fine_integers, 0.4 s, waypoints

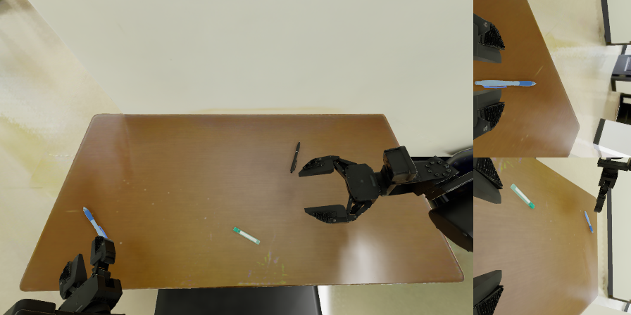R 331 -151 99, 1 89 -46, 100 -1 0, 82. L 201 362 64, 62 63 -48, 74 -67 7, 34. Camera 209 12 544, 45 -1 -89, -1 -100 1
33059,-15067,9911,-15583,-15515,-9461,8231,20120,36220,6423,-22002,-10259,-13563,3382

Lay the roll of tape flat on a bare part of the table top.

33060,-15063,9907,-15591,-15518,-9463,8240,7920,35317,5709,-23580,-15520,-10650,3438
